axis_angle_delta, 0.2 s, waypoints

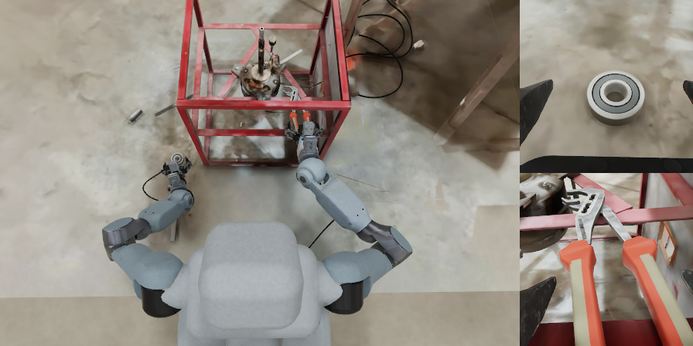R 615 -199 376, 89 0 -46, 0 -100 0, 101. L 567 388 68, 82 26 -50, 30 -95 0, 100. Camera 29 -9 1514, 31 -1 -95, -1 -100 1

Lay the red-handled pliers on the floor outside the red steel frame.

right position: 0.0 0.0 0.0; rotation: 0.40 -0.85 0.33 0.7; gripper: 3.3
left position: 0.0 0.0 0.0; rotation: -0.87 0.49 0.03 0.1; gripper: 10.1
